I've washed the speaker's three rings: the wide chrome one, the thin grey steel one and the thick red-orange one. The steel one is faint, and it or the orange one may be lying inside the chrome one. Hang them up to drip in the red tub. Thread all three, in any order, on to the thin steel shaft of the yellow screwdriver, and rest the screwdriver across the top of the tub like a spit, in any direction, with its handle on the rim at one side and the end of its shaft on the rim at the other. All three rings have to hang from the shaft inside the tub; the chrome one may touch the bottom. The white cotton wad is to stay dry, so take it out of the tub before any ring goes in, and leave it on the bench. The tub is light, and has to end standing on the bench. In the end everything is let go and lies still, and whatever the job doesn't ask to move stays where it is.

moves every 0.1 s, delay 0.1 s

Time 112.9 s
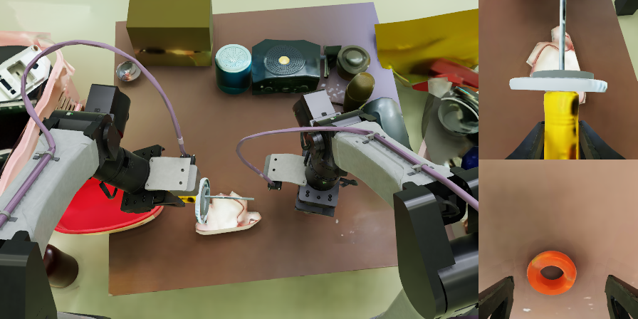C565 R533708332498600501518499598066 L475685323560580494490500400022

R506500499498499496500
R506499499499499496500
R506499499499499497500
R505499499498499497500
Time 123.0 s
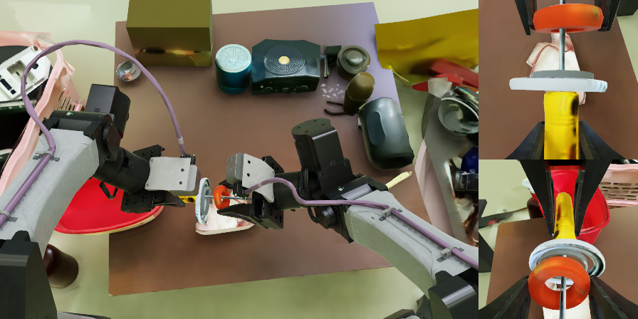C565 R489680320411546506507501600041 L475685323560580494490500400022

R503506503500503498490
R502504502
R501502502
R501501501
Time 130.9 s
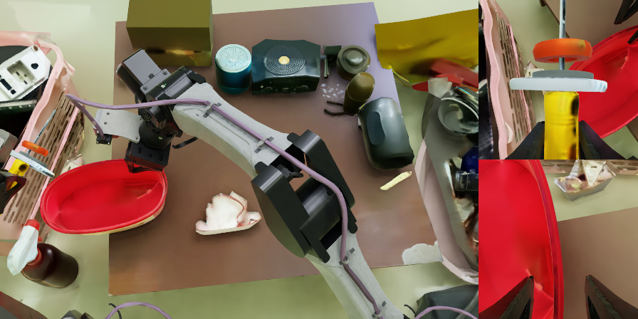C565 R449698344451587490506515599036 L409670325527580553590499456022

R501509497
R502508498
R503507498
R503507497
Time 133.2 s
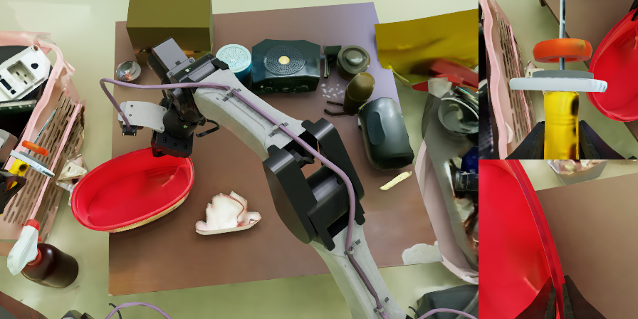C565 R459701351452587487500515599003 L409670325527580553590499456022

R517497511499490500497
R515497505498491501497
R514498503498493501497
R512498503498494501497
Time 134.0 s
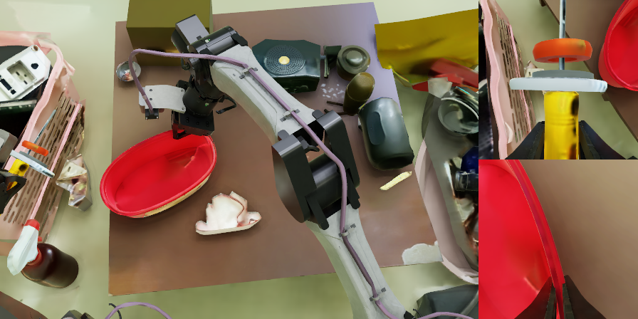C565 R468701359455587483489514598003 L409670325527580553590499456022

R510499502497497501497
R509499502498497501497
R507499500498498501497
R505499498498498501497
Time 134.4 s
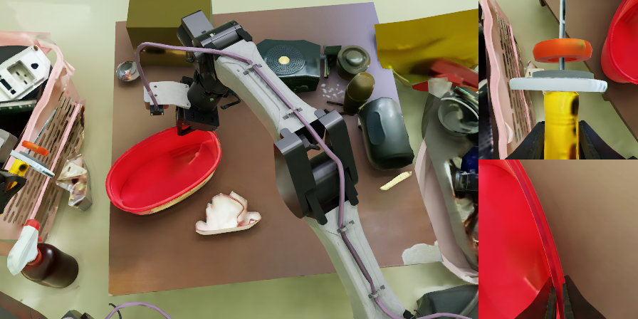C565 R469701361455587482488514598003 L409670325527580553590499456022

R504500498498499501497
R504500498497499501497
R504499498
R503500498
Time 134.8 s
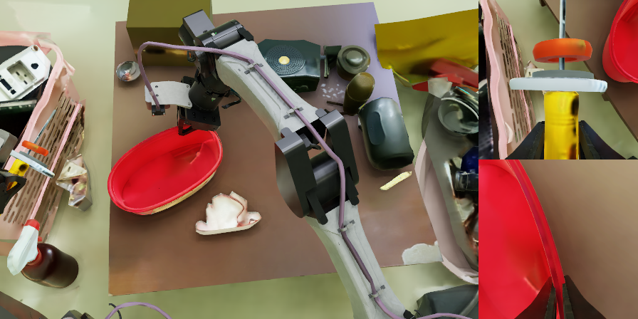C565 R470701361455587481487514598003 L409670325527580553590499456022

R502500498
R500500498
R499500498
hold
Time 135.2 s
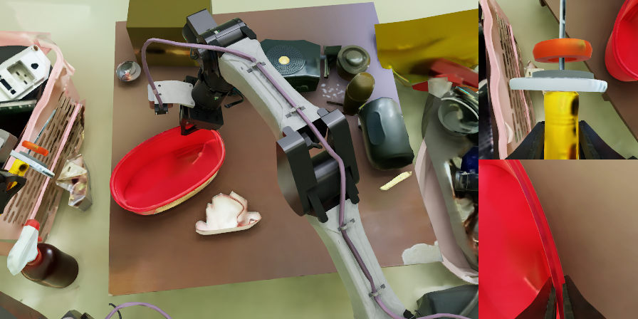C565 R471701361454587480486515598003 L409670325527580553590499456022

hold
hold
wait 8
R500499501501506500497
R500499501501511500497
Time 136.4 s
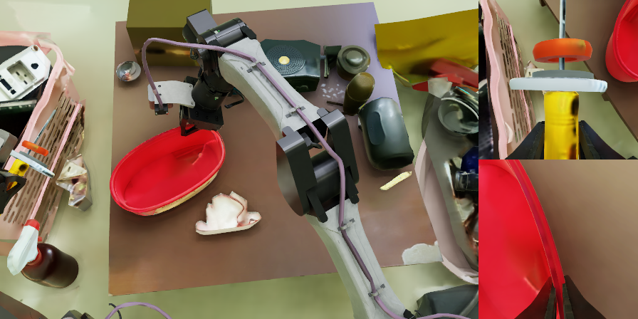C565 R471701360454586479487516598003 L409670325527580553590499456022

R500499501501514500497
R500500502501514499497
R499500504502511499497
R499500503502507498497
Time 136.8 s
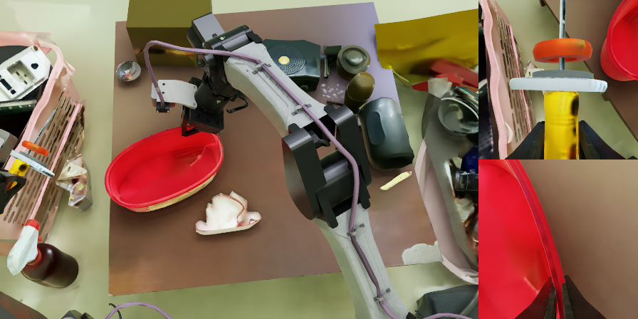C565 R471701360451585484497517598003 L409670325527580553590499456022

R500500503502504498533
R500500502502502498533
R500500502503501498523
R500499503504501498500
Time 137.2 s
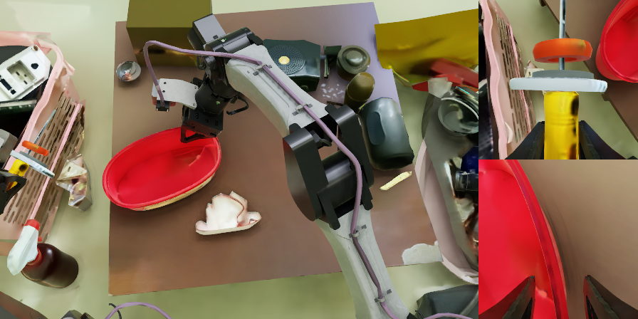C565 R471701360450585484502519598035 L409670325527580553590499456022

R500498503504500498500
R499495503504500499500
R506481506504500500500 L511501502
R513469507 L523501504500498500490
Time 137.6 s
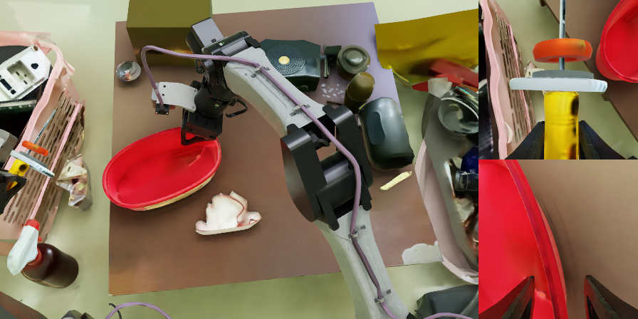C565 R471703360452587485502518598035 L409670325527580553590499456022

R525460504503501501500 L532501506500496500490
R532452502504502501500 L535499509500495501490
R539450500505503501500 L531499511500492502490
R543459494505503501500 L528501512500491502490
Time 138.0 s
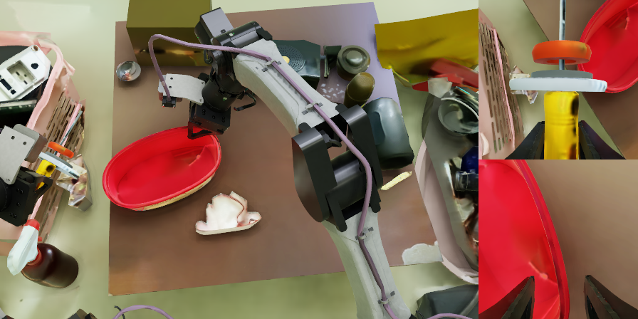C565 R477695361452587488505516599035 L421670325528581552589498455022

R544471488504503500500 L527502512500490502490
R544479485504504499500 L525501513500489502490
R530484493505502500500 L514499513501490502490
R529483496507502501506 L513499514501490502490
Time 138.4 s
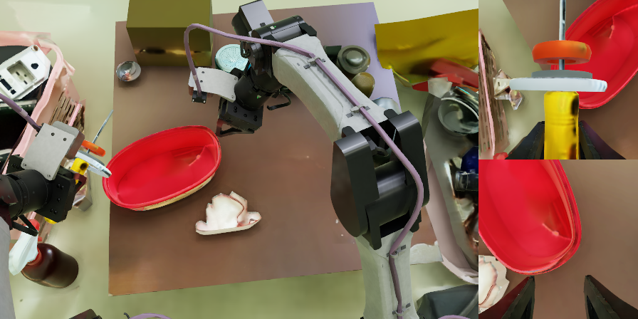C565 R492687357453588492512515598035 L434672326526582550591497458022

R532481497508503501506 L516499515502490502490
R539481491507504500500 L525500515502492502490
R529481496507503501500 L517498513503492502490
R530480497508503501500 L514499515504491502490
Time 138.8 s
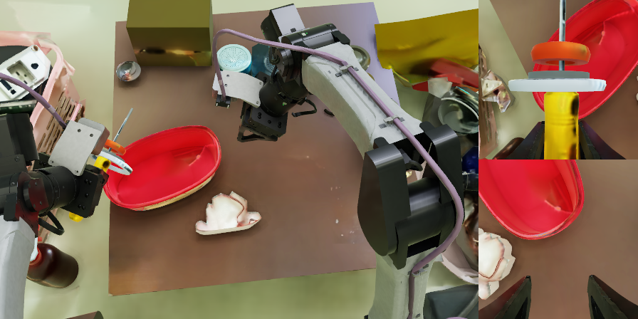C565 R501684354452588497516512598041 L442673327524584549592496461022

R533482495507503500500 L516500516504491502490
R537484490506503500500 L522501517504493502490
R530484494506502500500 L516499516505494502490
R527485495506502500505 L511499517506493502490
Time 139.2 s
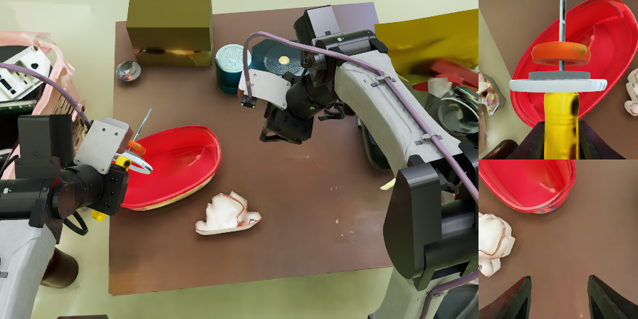C565 R511680353452588504521507597041 L449674328523584549593496463022

R522488495505501500505 L509500517505493502490
R520490493504501500500 L511500516505495502490
R518490494504500500500 L509499516505496501490
R516490495503500500500 L507499516505496501490
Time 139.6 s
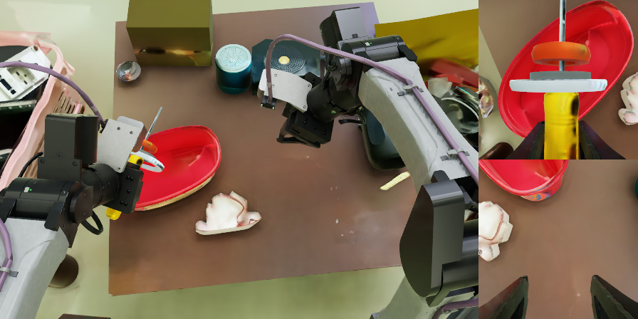C565 R518677351452588509525504597045 L454675329521584549594497465022

R514491496503500500500 L506499515505496501490
R512493495 L506499514505497501490
R512494493 L505499514505497501490
R511493493501500499500 L505499514505497501490
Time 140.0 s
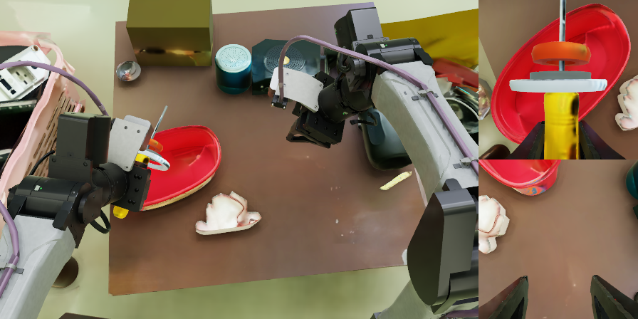C565 R521675351453587511526502597045 L455676330520584550594497466022

R511493493 L506499514505497501490
R508493493 L505498513505498501490
R507495494 L502497513505498501490
R505496495 L501497513505498501490
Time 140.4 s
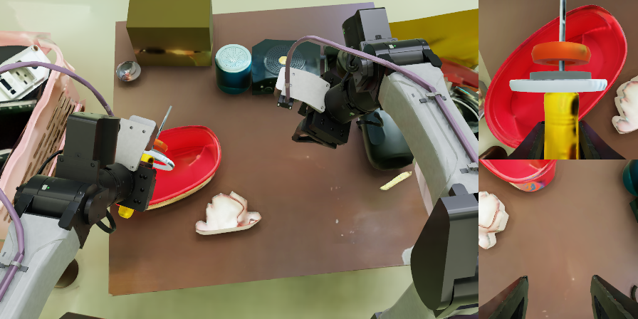C565 R523674351453587512526501596045 L457677330520584550594497467022

R504497495 L501497512505498501490
R504497495 L501497512505498501490
R504496495 L501497512504498501490
R503497496 L500497510504498501490
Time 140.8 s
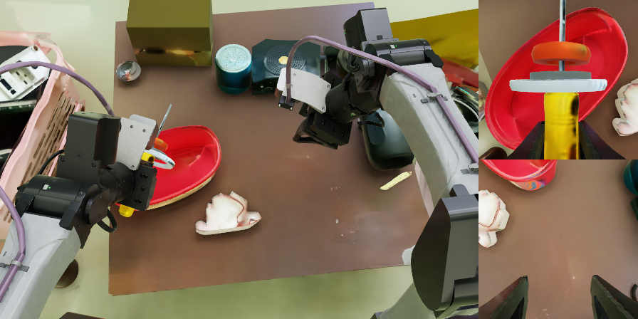C565 R524674350453588512526501597045 L457677331520584551594498467022

R502497497 L500497508503499501490
L500496505
L500497503
hold
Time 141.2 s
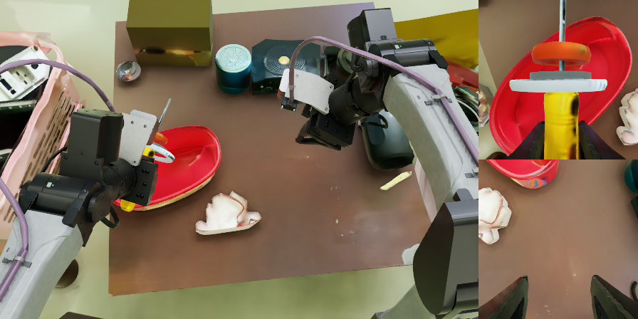C565 R524673349453588512525500597045 L457676333518583553595500468022

hold
hold
L501514500497500501490
L501527499494499502490
L501530499493499502490
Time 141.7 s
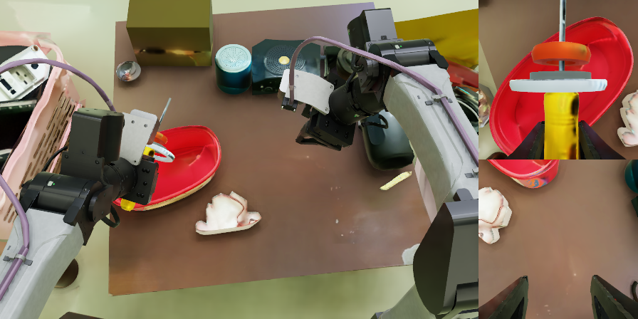C565 R524673349453588512525501597045 L457678333518583553595500468022

L500532496493498502490
L499527498494498502490
L500524498495499502490
L499522498496499502490
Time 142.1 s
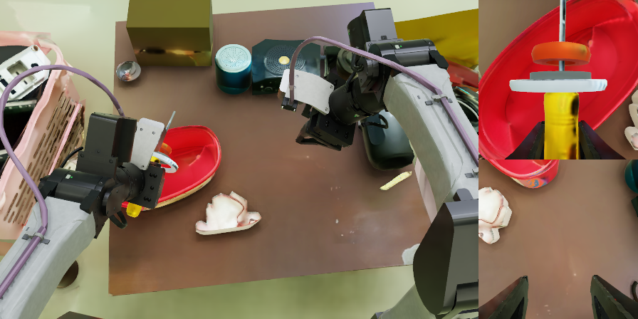C565 R524673349453588512525501597045 L458687333516587546595499469022

L499519497496499501490
L499516497
L499515498
L499514497
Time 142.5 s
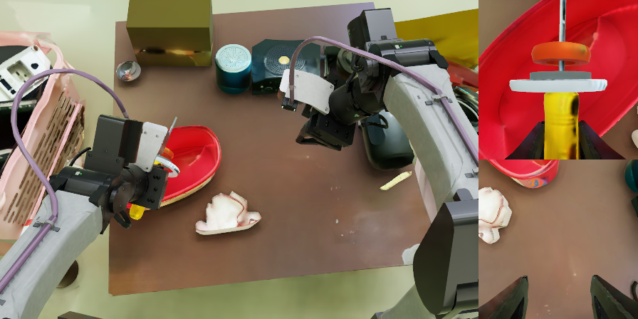C565 R524673349453588512526501597045 L458692333514589544595499470022

L498514496
L498514496
L499512496
L499509496
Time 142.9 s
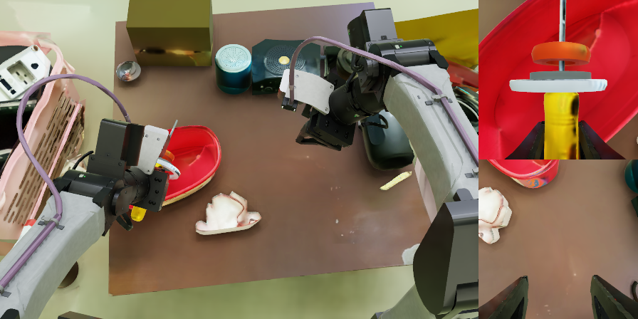C565 R524673349453588512526501597045 L458694333514589544595499470022

L499507496
L498506496
L498506495
L498506494
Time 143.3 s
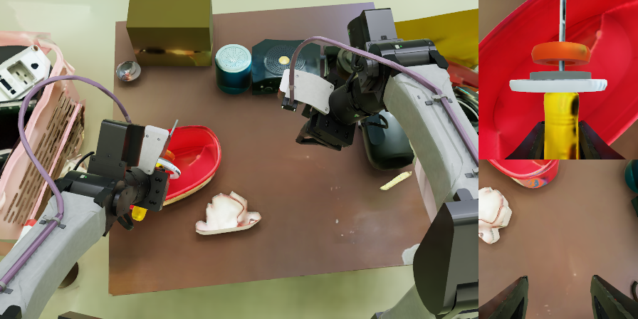C565 R524673349453588512526501597045 L458695334515588544595499470022

L498506495
L499504496
L499502497
L499502497
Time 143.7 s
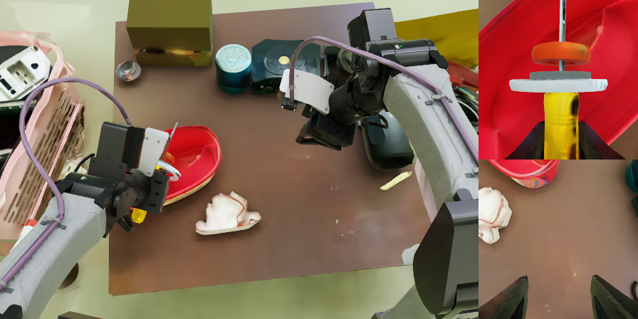C565 R524673349453588512526501597045 L458696333514589544595499470022

L499502497
L499502497
L499502497
L499502497
L499502497
L499502498
L499502497
L499502497
L499502498499500501521
L499502498499500501521
L499501498499500501519
L500498501
L501497504
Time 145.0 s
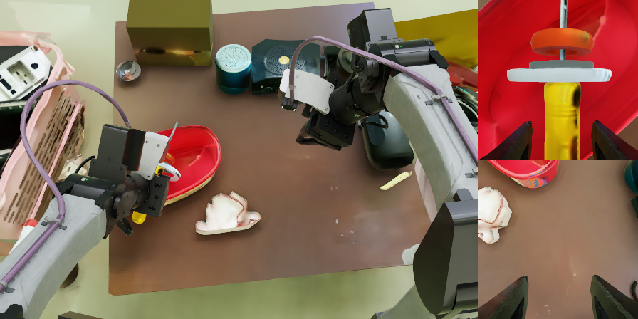C565 R524673349453588512526500597045 L457697331513590541596499470042

L502497504
L502482504
L502468504
L499447495
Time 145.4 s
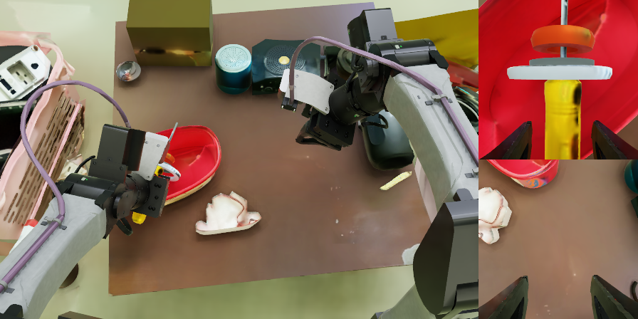C565 R524673349453588512526500597045 L457696331513590541596500470042

L496433486503500499500
L493438475
L491451469
L492477474495500501500
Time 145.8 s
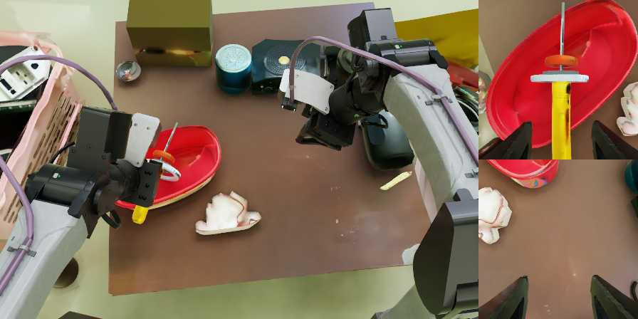C565 R524673349453588512526500597045 L457676330514587547596500470042

L495492482495501501500
L497498490496501501500
L499496496
L499495499
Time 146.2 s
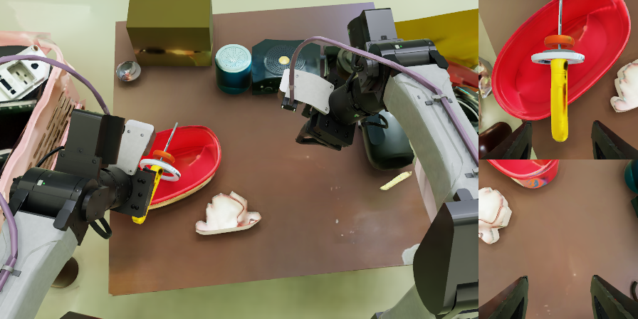C565 R524673349453588512525500597045 L455674324513590542596500470042

L500494501
L500493502
L500494502
L500496502
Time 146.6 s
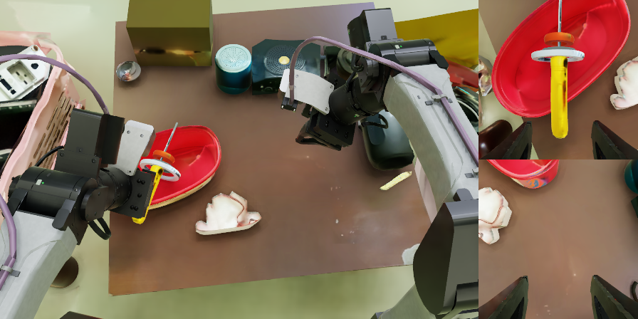C565 R524673349453588512525500597045 L455673324513590542595500470042

hold
hold
hold
hold
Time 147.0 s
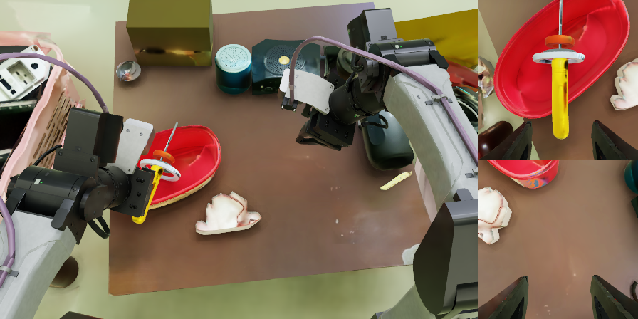C565 R524673349453588512525500597045 L455673324513590542595500470042

hold
hold
hold
hold
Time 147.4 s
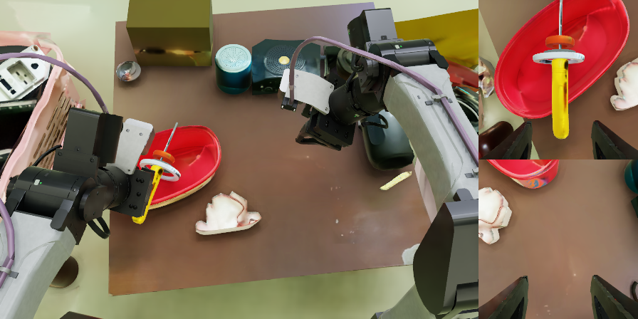C565 R524673349453588512525500597045 L455672324513590542595500470042

hold
hold
hold
hold
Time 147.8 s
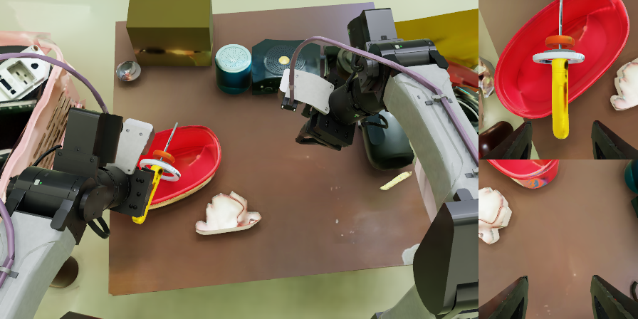C565 R524673349453588512525500597045 L455672324513590542595500470042

hold
hold
hold
hold
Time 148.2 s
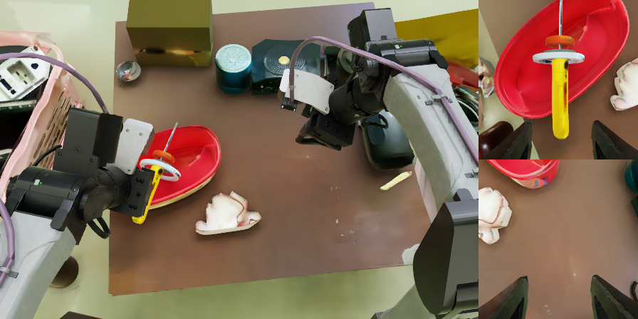C565 R524673349453588512525500597045 L455672324513590542595500470042

done
